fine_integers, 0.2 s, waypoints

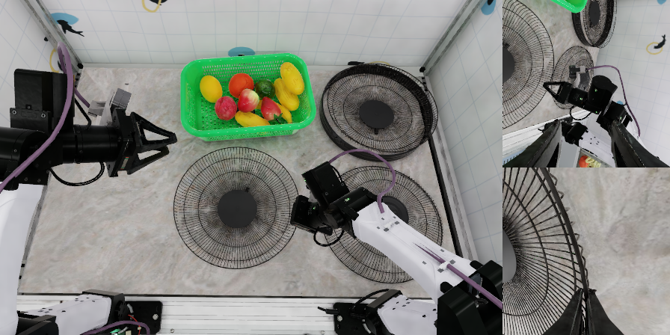R 225 -120 56, 13 36 -92, -23 -89 -38, 3. L 272 144 358, 31 -79 -54, 22 -49 84, 35. Camera -1 -5 857, 42 0 -91, 1 -100 0
22520,-11963,5573,-27296,3513,-1125,335,27202,14449,35802,21028,4238,2006,3505

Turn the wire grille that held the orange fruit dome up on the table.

22800,-11795,5863,-27124,3424,-1209,0,27189,14460,35775,21032,4242,2002,3616
